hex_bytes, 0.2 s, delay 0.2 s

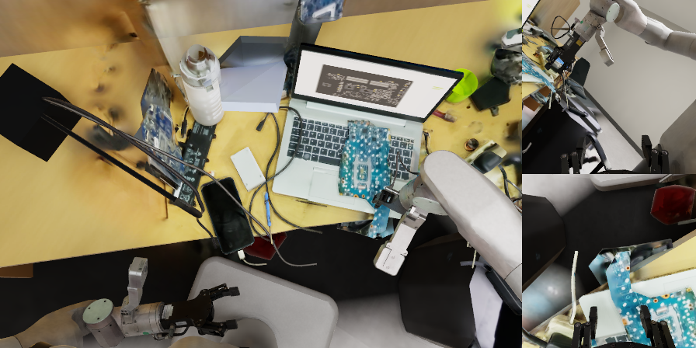R 279 928 148, -1 100 0, -90 -1 44, 52. L -57 879 -50, 98 -16 13, -1 -68 -74, 70. Camera 1000, 0 97 24, 100 0 0

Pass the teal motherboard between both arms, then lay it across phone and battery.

7FC7FF8067FB808809441800800800800800800000
